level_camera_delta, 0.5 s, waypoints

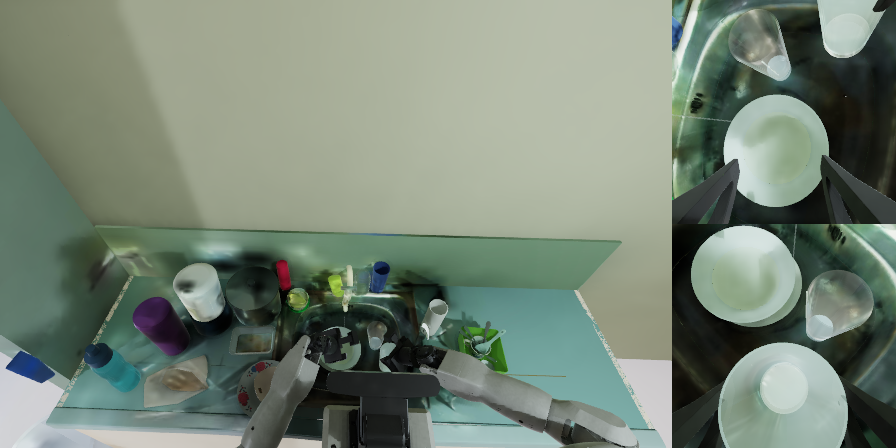R 203 1199 517, -47 77 43, 68 0 74, 73. L 31 1184 538, 47 81 35, 22 27 -94, 62. Camera 1305, 1 71 70, 100 -1 0

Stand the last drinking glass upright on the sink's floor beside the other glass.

R474553509499499500460 L432496452509508519485
